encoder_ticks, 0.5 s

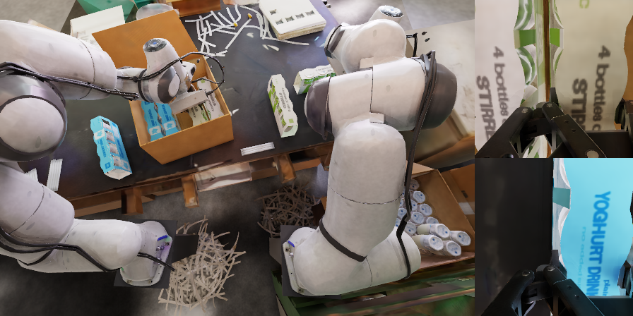R joints 14 44 -35 -93 29 127 39, 664 -481 72, -2 -1 -100, 95 32 -2, 55. L joints 4 18 -17 -128 0 149 -37, 543 166 77, 3 -11 -99, -41 90 -11, 52. Camera 43 -70 825, 35 5 -94, 4 -100 -4
2207,2547,1651,993,2377,3495,2490,55,2090,2256,1859,591,2043,3740,1627,52

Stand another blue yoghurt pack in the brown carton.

2233,2468,1613,995,2343,3427,2512,15,2069,2268,1863,601,2050,3757,1599,13
